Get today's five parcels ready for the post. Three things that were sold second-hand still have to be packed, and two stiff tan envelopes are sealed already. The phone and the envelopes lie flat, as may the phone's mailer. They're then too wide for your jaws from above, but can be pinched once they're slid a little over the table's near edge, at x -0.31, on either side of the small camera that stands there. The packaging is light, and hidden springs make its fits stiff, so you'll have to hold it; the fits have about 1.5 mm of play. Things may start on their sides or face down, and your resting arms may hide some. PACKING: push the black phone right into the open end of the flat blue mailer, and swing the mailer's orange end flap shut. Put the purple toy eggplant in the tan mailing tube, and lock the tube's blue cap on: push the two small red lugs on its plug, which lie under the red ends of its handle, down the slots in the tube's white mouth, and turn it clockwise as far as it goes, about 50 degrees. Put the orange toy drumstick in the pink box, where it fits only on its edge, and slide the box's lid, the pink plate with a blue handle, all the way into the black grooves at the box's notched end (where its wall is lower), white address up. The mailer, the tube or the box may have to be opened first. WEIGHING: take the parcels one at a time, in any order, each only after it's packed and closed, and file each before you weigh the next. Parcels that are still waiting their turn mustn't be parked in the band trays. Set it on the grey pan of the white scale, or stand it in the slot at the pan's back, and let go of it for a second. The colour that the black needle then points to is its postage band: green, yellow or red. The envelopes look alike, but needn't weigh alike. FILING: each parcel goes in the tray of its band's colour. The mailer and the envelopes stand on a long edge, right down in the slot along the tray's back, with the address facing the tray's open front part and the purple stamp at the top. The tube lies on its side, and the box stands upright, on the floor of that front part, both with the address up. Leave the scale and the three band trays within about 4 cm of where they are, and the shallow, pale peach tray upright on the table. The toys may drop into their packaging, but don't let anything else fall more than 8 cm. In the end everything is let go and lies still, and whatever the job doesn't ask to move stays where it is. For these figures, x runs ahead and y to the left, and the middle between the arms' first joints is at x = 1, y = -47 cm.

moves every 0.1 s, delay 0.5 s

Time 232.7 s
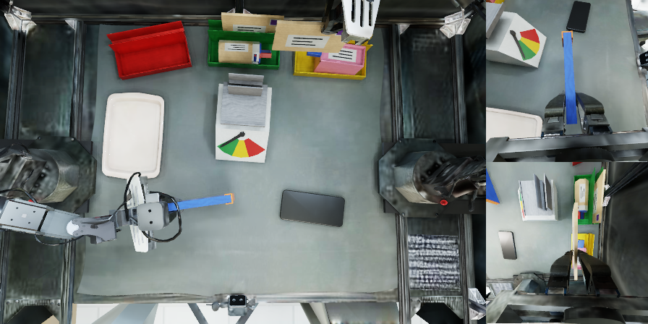C586 R542624326476597500506501600006 L466661237566575508514498401017

R524512517 L495507500
R525513518501499501495 L497504500
R523513517 L498502500
R517513513
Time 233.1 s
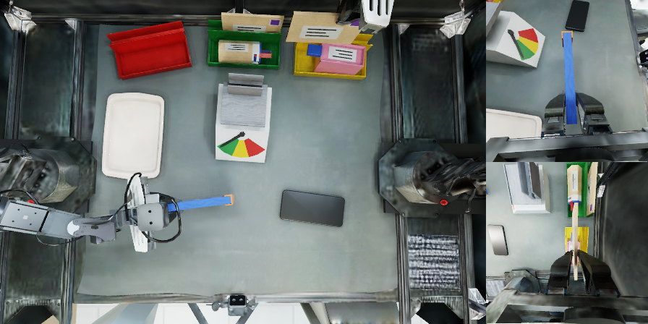C586 R551628332476597501505500600006 L466662236566575507513499401017

R512513509
R509511507
R508509506
R507507505
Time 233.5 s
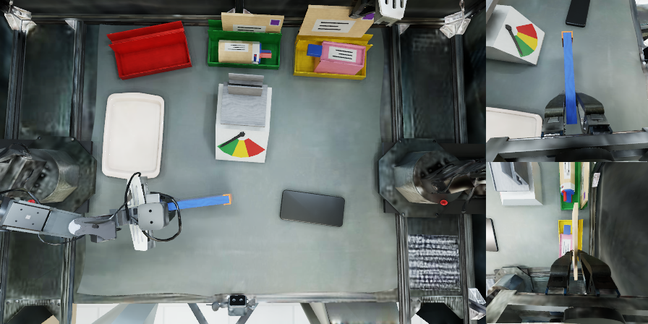C586 R559632338475597502504499600006 L465664237564576508513499401017

R506507505
R506506504
R506506505
R506506504
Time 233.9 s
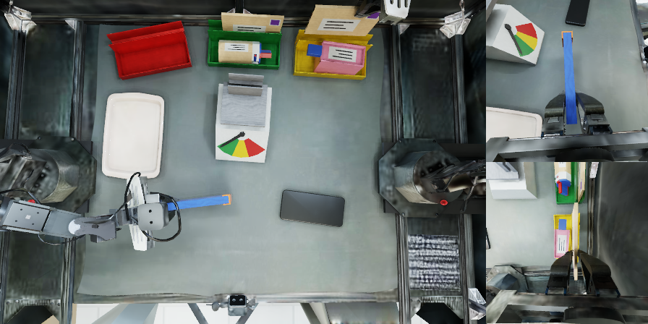C586 R563636341476597502504499600006 L464664237564576508512499401017

R504504503
R503501503
hold
hold
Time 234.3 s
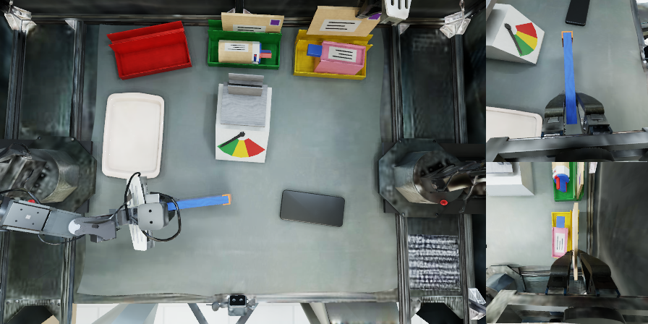C586 R565638342475597502504499600006 L464664237564576508512500401017

R500499502
hold
hold
hold
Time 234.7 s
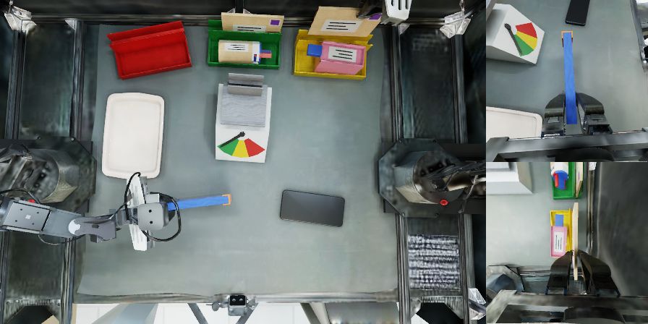C586 R566640343475597502504499600006 L464664237564576508512500401017

hold
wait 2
R502504499500501501495
R504510499500502501495
R503512499
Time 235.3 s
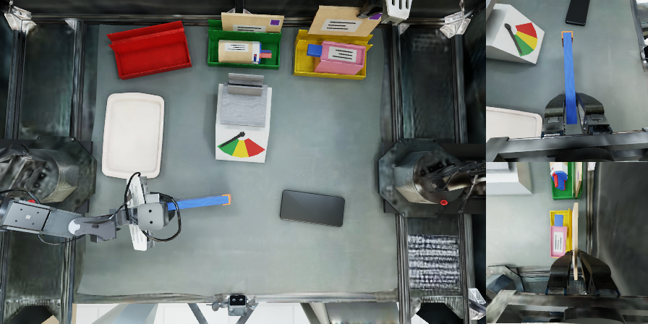C586 R566640343475597502505500600006 L464664237564576508512500401017

R502511499
R500511499
R500512499
R500513499
R499516498
R499517499
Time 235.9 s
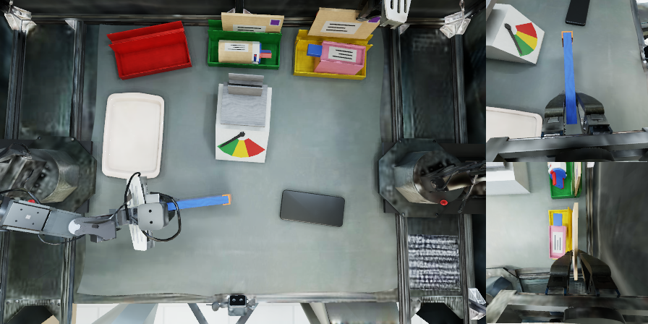C586 R567643343474596502506500600006 L464664237564576508512500401017

R500519499
R499519498
R500519499
R500518501
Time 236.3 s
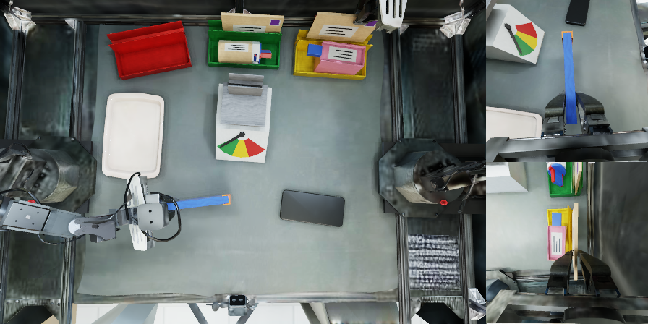C586 R567647343474596502506499600006 L464664237564576508512500401017

R499515501
R499509501
R500505500
R499505499500500500516
